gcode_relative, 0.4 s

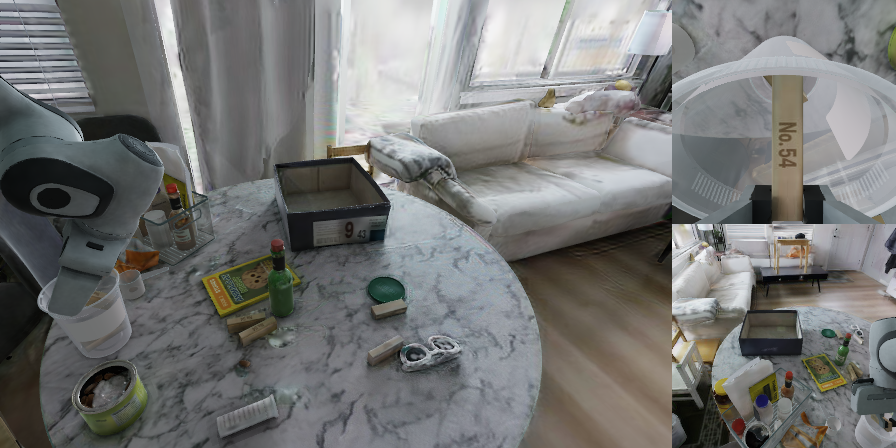R 314 81 140, -48 35 -81, -59 -81 0, 15. Camera 216 -516 568, 69 46 -56, 57 -82 3

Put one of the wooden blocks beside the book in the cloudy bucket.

G91 G1 X0.5 Y-0.1 Z-11.0 A0.0 B0.0 C0.0 S10.9
